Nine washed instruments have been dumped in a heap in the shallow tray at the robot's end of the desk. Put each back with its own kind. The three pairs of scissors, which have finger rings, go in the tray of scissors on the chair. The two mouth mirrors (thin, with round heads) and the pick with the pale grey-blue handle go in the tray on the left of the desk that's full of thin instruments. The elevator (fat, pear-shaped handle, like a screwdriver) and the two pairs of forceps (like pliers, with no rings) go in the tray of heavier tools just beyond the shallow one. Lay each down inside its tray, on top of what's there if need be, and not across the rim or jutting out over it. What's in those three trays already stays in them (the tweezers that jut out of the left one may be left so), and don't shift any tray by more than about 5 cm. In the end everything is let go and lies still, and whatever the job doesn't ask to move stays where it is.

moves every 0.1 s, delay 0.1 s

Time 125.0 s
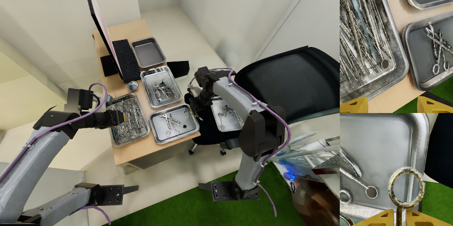C563 R537660335478597498589521540005 L445638311540583540589455504036

R529483510508492503500 L507503502498498500495
R530484509508491503500 L514506504496495500495
R535484510509491503500 L519508507494492500495
R528484509508493503500 L515506508496493501500
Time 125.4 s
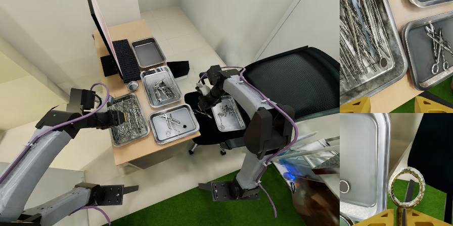C563 R550661339477597500587520544005 L449641310540584536589454509031

R529485509508492502500 L514503512497490501500
R529486510508491502500 L516501515497487501500
R534488511508490502500 L522502517496486501500
R527488509507492502500 L516501516498488501500
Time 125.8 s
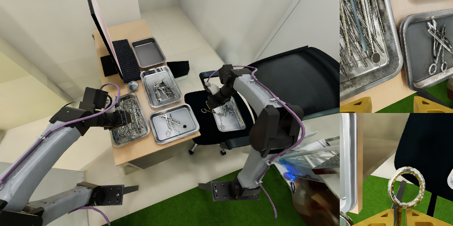C563 R561661341477597502585519549005 L455643311537587531588456520030

R528492510507492502500 L514502516498486501500
R529496512507491501500 L514502516497485501500
R534500514507490501500 L519503517496484501500
R527500513506492501500 L514502515498487501500
